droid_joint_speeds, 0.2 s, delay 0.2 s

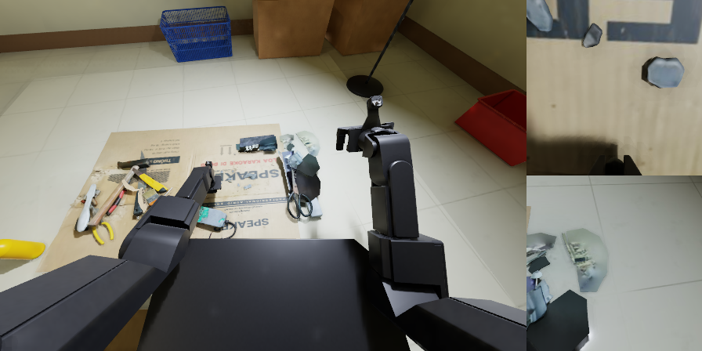R joints -10 9 -2 -106 -2 2 60, 599 -266 355, 82 -8 -56, 0 -99 14, 99. L joints 24 -8 -11 39 17 8 -60, 549 257 25, 4 1 -100, 13 -99 -1, 9. Torso joints 329. Base. Camera 217 25 743, 50 0 -86, 0 -100 0

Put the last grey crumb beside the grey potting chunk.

[0.00, 0.00, 0.00, 0.00, 0.00, 0.00, 0.00, 0.01, -0.03, 0.19, -0.06, 0.15, -0.07, 0.15, -0.06, 0.95, 0.000, 0.000, 0.000, 0.00]
